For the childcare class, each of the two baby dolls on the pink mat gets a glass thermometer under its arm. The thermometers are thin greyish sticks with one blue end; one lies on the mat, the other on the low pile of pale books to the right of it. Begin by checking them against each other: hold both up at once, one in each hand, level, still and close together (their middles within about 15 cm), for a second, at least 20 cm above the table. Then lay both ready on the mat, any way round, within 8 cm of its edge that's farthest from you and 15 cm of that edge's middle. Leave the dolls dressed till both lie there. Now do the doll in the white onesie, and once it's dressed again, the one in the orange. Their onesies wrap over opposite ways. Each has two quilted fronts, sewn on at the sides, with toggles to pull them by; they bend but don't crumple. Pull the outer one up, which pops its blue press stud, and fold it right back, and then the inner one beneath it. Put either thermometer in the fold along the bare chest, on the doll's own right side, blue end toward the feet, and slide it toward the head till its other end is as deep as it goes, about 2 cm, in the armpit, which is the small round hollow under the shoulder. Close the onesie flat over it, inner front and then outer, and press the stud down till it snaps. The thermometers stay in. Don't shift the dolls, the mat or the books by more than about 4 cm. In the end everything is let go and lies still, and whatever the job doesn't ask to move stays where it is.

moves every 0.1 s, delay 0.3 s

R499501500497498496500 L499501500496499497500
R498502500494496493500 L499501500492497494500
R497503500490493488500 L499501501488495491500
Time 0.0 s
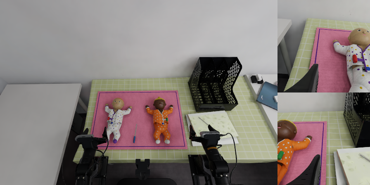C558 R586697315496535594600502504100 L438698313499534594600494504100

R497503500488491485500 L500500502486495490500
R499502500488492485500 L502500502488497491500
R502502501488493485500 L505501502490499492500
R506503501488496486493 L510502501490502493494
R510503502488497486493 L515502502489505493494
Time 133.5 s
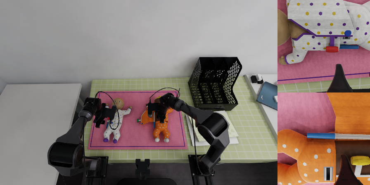C558 R532717338490599501502499600036 L447705328500600503486503401040

R495478499
R484483498
R474490497
R465498496
R462506496
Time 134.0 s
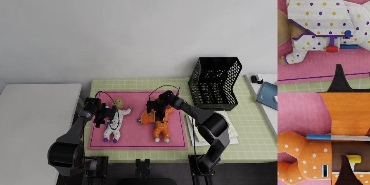C558 R530712339489599501502499600036 L447705328500600503486503401040

R461508496
R463508497
R467506498
R473505499
R479504500
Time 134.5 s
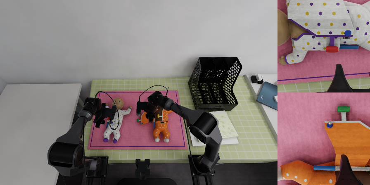C558 R514713337488599501502499600036 L447705328500600503486503401040

R485506500
R489507500
R492507501
R494506501
R497506502
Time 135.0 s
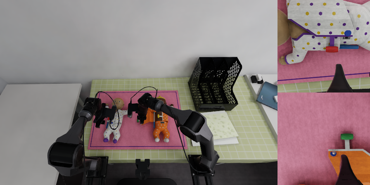C558 R502715336488599501502499600036 L447705328500600503486503401040

R500507502
R501508502
R501508503
R502507502
R503505501
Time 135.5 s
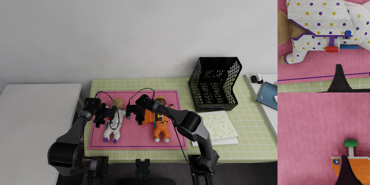C558 R500718335489599500502500600036 L447705328500600503486503401040

R503504501
R503503501
R503503501
R502502501
hold
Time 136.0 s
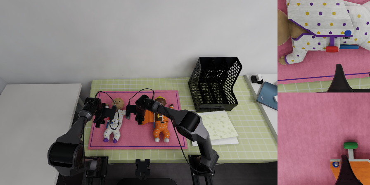C558 R500720336489599501502500600036 L447705328500600503486503401040

hold
hold
hold
R498506499
R496511498501500501500
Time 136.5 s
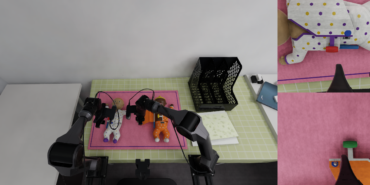C558 R501720336490599502502499600036 L447705328500600503486503401040

R494517497
R493521497
R494519498
R496516500
R498509500
R499504501
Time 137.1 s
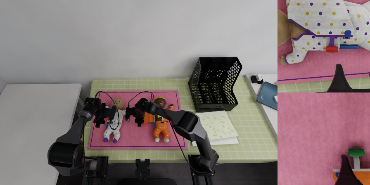C558 R499726335489599502502498600036 L447705328500600503486503401040

R499501500500501501494
R500500500500501501494
R500500500500500500489
R500499500500500500489
R499499500500500500489
